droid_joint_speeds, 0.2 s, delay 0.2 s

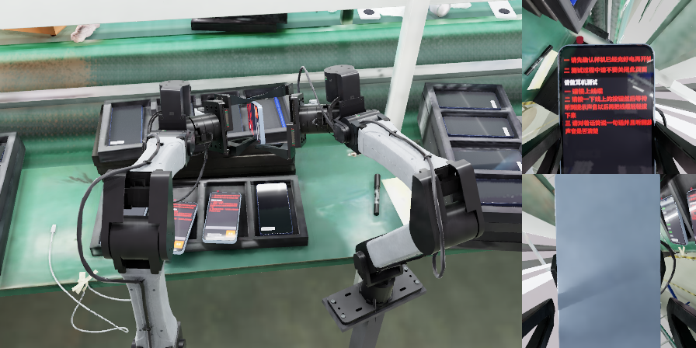R joints -4 59 46 -7 -55 102, 307 -113 302, 59 78 -20, -49 15 -86, 98. L joints -28 96 73 2 54 -100, 340 -107 285, 10 -97 -22, 48 -14 86, 77. Camera -477 270 991, 65 -32 -69, -44 -90 0

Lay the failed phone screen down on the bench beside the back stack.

[0.02, -0.03, -0.02, 0.03, 0.05, 0.01, 0.42, 0.00, 0.00, 0.00, -0.01, 0.00, 0.01, 0.49]
